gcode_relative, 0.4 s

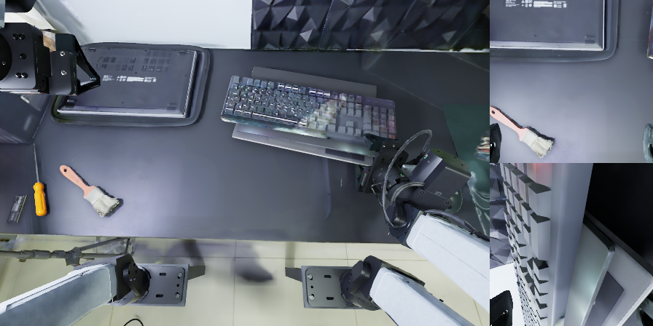R 293 -286 60, 84 8 -53, -53 -3 -85, 83. L 281 266 316, 48 -2 -88, -2 -100 2, 98. Camera 49 -1 571, 39 1 -92, 1 -100 0

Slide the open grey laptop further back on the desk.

T1 G91 G1 X2.6 Y-3.0 Z0.2 A0.0 B0.0 C0.0 S82.4
T2 G91 G1 X5.4 Y-15.3 Z-14.9 A3.9 B-1.9 C-4.8 S98.2
